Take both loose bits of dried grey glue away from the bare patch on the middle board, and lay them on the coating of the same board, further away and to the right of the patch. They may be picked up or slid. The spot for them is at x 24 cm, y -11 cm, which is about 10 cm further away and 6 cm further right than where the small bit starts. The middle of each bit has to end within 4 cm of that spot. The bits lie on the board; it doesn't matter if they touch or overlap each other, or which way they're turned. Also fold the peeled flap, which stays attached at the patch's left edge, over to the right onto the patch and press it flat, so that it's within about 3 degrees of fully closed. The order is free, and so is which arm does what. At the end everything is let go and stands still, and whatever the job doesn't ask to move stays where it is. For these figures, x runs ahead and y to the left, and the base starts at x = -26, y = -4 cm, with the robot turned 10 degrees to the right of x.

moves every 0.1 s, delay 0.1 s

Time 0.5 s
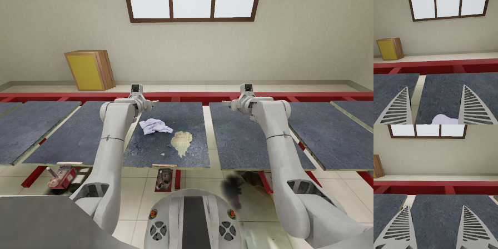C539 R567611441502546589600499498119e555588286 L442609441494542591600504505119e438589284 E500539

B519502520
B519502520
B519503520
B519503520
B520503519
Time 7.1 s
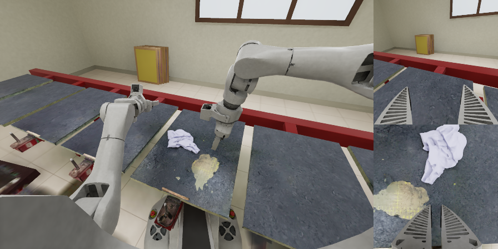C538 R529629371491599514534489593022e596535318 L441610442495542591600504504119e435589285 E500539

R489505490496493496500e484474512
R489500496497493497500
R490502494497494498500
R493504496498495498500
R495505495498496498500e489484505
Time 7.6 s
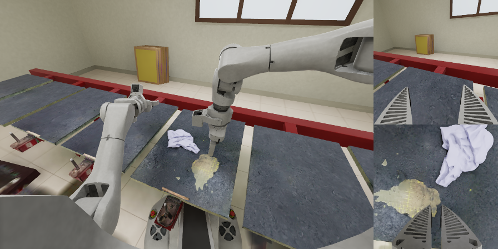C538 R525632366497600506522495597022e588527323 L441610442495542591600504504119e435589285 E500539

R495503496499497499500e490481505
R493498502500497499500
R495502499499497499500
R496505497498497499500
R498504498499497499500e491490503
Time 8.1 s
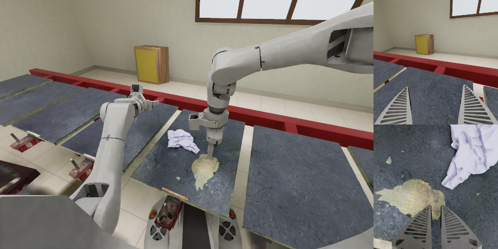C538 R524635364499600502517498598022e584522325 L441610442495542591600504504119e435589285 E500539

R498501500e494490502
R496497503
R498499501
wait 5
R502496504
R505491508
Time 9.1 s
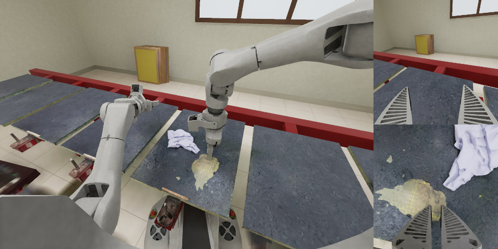C538 R523635364500600502515498599022e582519325 L441610442495542591600504504119e435589285 E500539

R512490520
R516491529
R513492527
R511497522
R511502519
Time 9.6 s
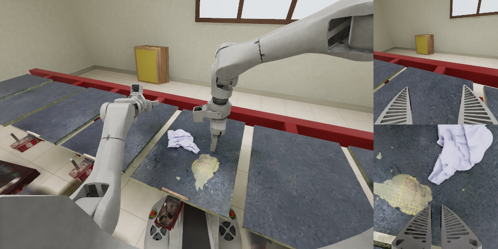C538 R529631375500600502515498599022e582516325 L441610442495542591600504504119e435589285 E500539

R509504517
R507504513
R507505508
R506504506
R505506504
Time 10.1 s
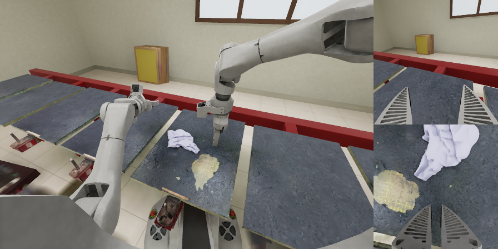C538 R532632381500600502516498599022e581517325 L441610442495542591600504504119e435589285 E500539

R504507502
R504508501
R504508502
R504508501
R503506499
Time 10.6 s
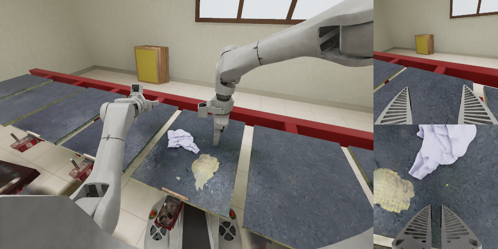C538 R533634384500600503516498599022e581518326 L441610442495542591600504504119e435589285 E500539

R503504498
R502503498
R502503498
R501502498
R502502498
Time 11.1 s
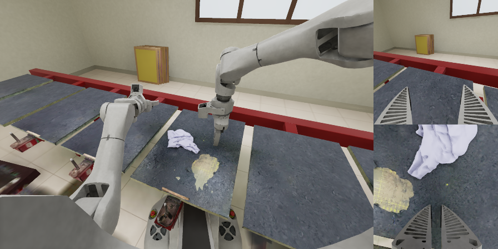C538 R534635384500600502515498599022e581519326 L441610442495542591600504504119e435589285 E500539

R502502499
R501502499
R501502498
R501502498
R502501498
R502501498
R501502498
R501501499
R501501499
R501505498
R501507498
R501507499
R501506500
R502506500
R502505500
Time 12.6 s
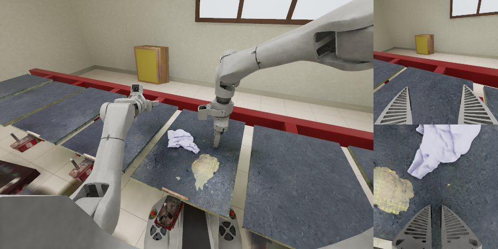C538 R534637383500600502515498599022e580520326 L441610442495542591600504504119e435589285 E500539

R502505501
R502504501
R501504500
R501504500
R501504500
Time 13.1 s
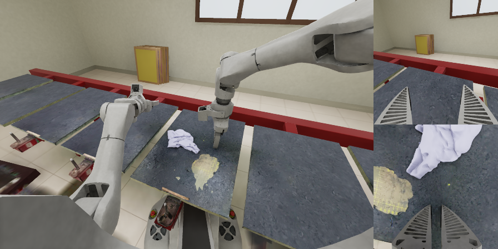C538 R534638383500600502515498599022e580521326 L441610442495542591600504504119e435589285 E500539

R501503500
R502502500
R502502500
R501502500
R501502500
R502502500
R502502500
R501502500
R501502500
R502502500
R502502500
R501502500
R501502500
R502503500
R502503500
R501503500
R501503500
R502503500
R501503500
R501503500
R502503500
R501503500
R501503500
R501503500
R501503500
R501503499
R501503499
R502503500
R501503500500500499493
R501503499500500499494
R501503498
R502503499
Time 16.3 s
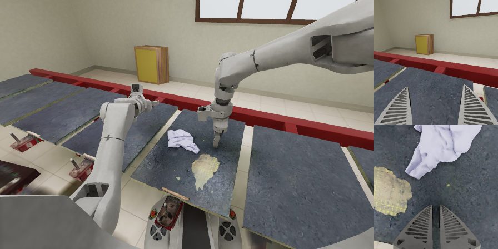C538 R534639384500600502516498599016e580521326 L441610442495542591600504504119e435589285 E500539

R502503499
R502503499
R502503499500500500493
R502503499500500500493
R502503498
R501502498
R501502498
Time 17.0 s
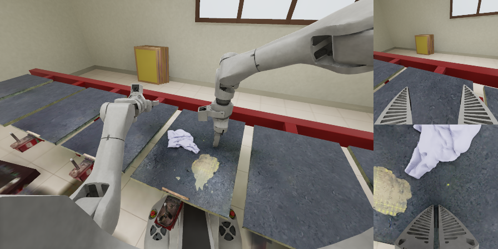C538 R534639384500600502516498599007e580521326 L441610442495542591600504504119e435589285 E500539

R501502498
R501503498
R501503498
R501503498
R501503498
R501499498
R501495498
R501493498
R502491499
R501494499
R501497498
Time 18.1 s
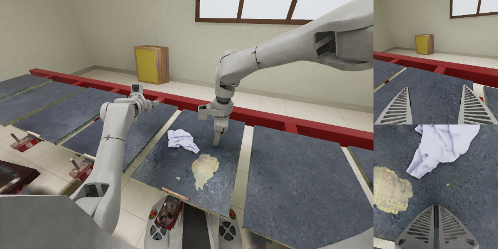C538 R534636384500600502515498599007e580520326 L441610442495542591600504504119e435589285 E500539

R501499498
R501500498
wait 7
R506497501
R513496502
R520498504
R522500506
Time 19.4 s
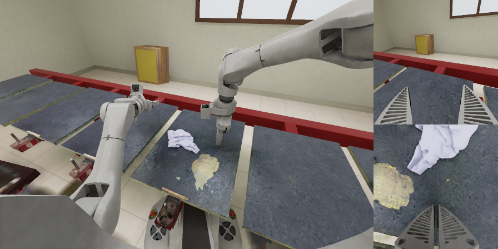C538 R538635383500600501516499599007e583519325 L441610442495542591600504504119e435589285 E500539

R519501506
R515501505
R512501504
R509501503
R507503503
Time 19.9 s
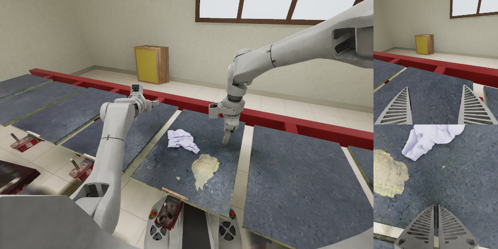C538 R545636385500600501516499599007e587518323 L441610442495542591600504504119e435589285 E500539

R506504503
R506505502
R507506502
R507507502
R505506502
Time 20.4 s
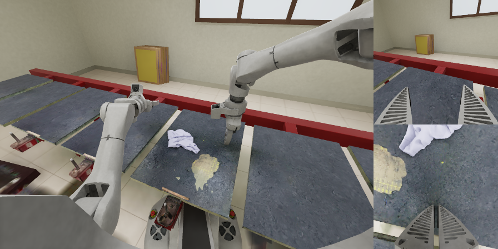C538 R548637385500600502516498599007e589519323 L441610442495542591600504504119e435589285 E500539

R503504501
R502502501
R502502501
R502502501
R502502501
R502502501
R501502501
hold
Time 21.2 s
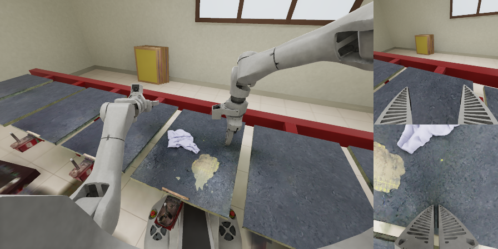C538 R549638385500600502516498599007e589519323 L441610442495542591600504504119e435589285 E500539

hold
hold
hold
R500500501500500500512
R500500500500500500512
R500500500500500500507
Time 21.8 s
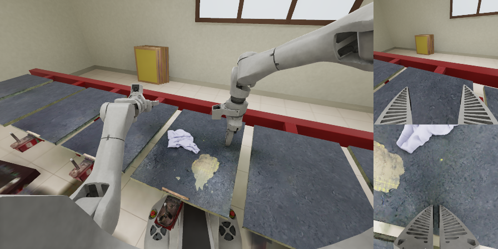C538 R549638386500600502516498599014e589519323 L441610442495542591600504504119e435589285 E500539

hold
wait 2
R498496495500499500505
R497491490500499500505
R495486481500499499500
R491484472500498500500
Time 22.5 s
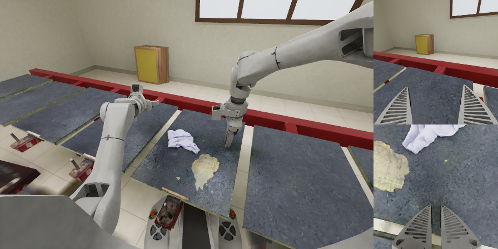C538 R548637382501600502514498599021e590518322 L441610442495542591600504504119e435589285 E500539

R491485475
R492489475500499500500
R490492470500498500500
R490493469
R492497474500499500500e509503495
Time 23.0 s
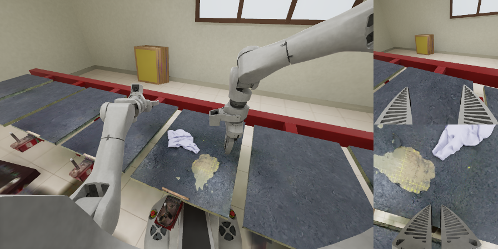C538 R543633368501600501510499599021e595513320 L441610442495542591600504504119e435589285 E500539

R493500479e507505496
R497504479500499500500
R496503482
R496502486
R497501489
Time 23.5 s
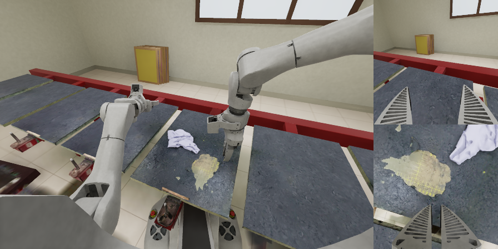C538 R540633359500600503508497600021e598514318 L441610442495542591600504504119e435589285 E500539

R498502491499499500500
R498504492
R498505492
R498505492e498496501
R498504492e498495501
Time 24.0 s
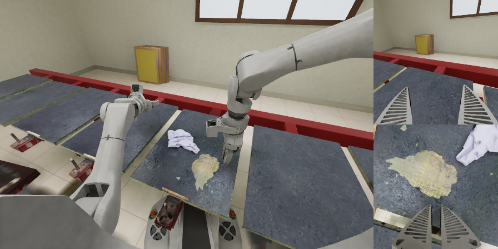C538 R540635355501600502507498600021e598515318 L441610442495542591600504504119e435589285 E500539

R496499499
R497498499
R498498499
R498498499
R498498500
R498498500
R499498500
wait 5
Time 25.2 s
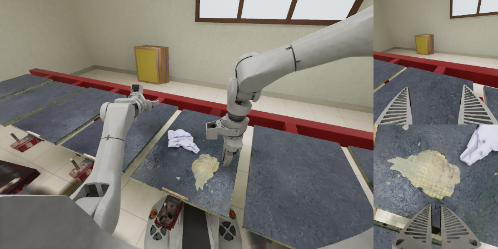C538 R539635354500600502507498600021e598514318 L441610442495542591600504504119e435589285 E500539

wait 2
R500503499
R500506499
R500506499
R501506498
R501506499
R501506499
R501506500
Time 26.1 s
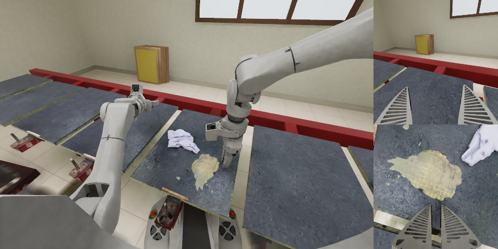C538 R539637354500600502507498600021e598515318 L441610442495542591600504504119e435589285 E500539

R501505501
R501505501e498497501
R502504501e498497501
R501502502
R501502502
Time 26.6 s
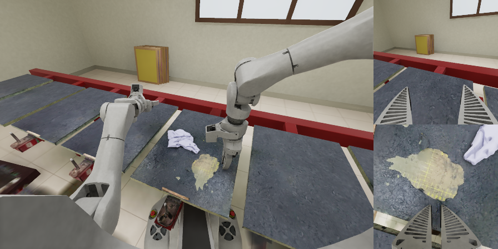C538 R539639353500600501507499600021e597514319 L441610442495542591600504504119e435589285 E500539

R501502502
R501502502
R501502502
R501502502
R501502502
R501502502
R501502502
R501502502
R501502502
R501502502
R501501502
R501502502
R501502502501500500495
R501502502501500500495
R501502501
R501501501
hold
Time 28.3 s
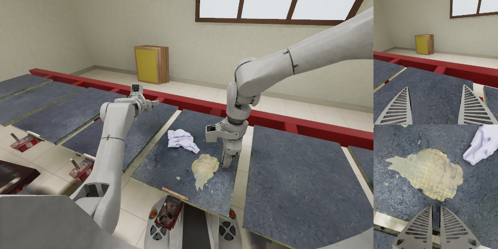C538 R539639353500600502507498600017e597514319 L441610442495542591600504504119e435589285 E500539

hold
R501502500500500500494
R501502500500500500494
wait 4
R501501501500500499495
R501501501500500499495
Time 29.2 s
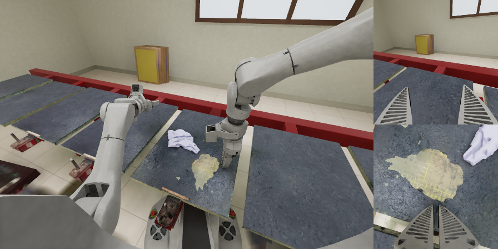C538 R539639353500600502507498600008e597514319 L441610442495542591600504504119e435589285 E500539

R501502500
R502501499
R502497500
R502494500500500500505
R501491499
R501490500
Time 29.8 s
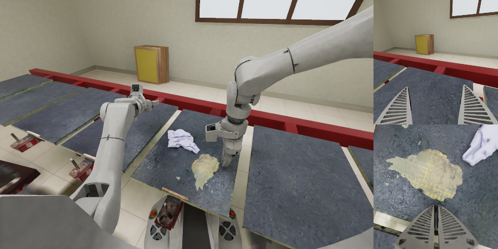C538 R539638354500600502507498600006e597514319 L441610442495542591600504504119e435589285 E500539

R501493500
R501497500
hold
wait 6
R501498506
R503497512
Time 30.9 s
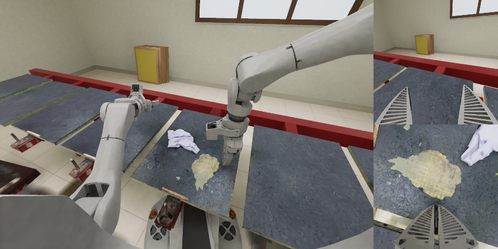C538 R539635353500600501507499600006e597512318 L441610442495542591600504504119e435589285 E500539

R507498528
R510499536
R508499531
R508500530
R510501535
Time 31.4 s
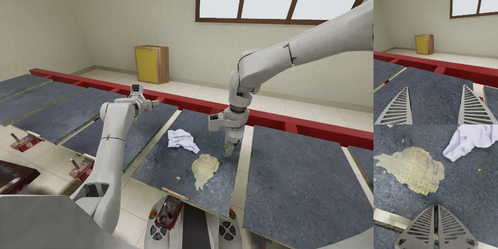C538 R543634365500600501508499600006e596512319 L441610442495542591600504504119e435589285 E500539

R509502533
R507505526
R507506522
R506507518
R505506514
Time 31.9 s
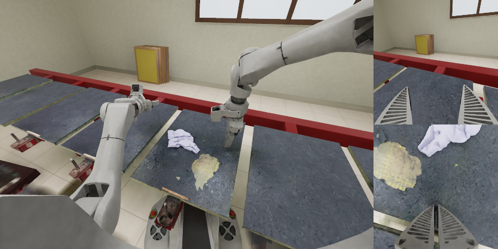C538 R547635380500600502508498600006e592514321 L441610442495542591600504504119e435589285 E500539

R505506511
R504505509e497510501
R504506507
R504507506
R504506506
